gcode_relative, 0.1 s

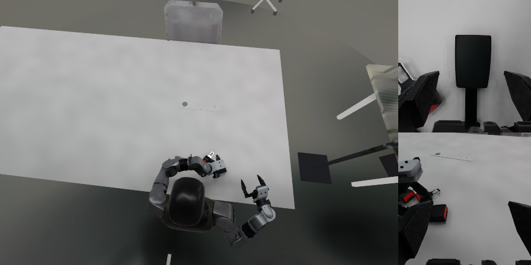R 162 -282 180, 90 35 -26, 36 -93 -3, 82. L 220 -129 55, 20 -51 -83, -93 -37 0, 74. Camera 25 -26 1066, 38 3 -93, 10 -99 1

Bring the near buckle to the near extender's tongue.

T2 G91 G1 X0.8 Y-3.2 Z-3.1 A0.1 B-0.1 C-0.1 S72.6
